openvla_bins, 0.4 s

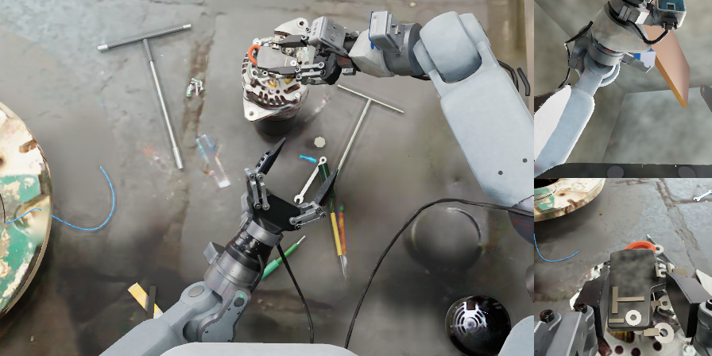R 14 -195 1223, -83 -4 55, 19 -96 22, 43. L 66 -35 1109, 53 -84 -13, -78 -43 -46, 100. Camera 1456, 0 -22 -97

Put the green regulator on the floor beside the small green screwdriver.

132 129 114 126 125 129 0 128 128 128 128 128 128 255
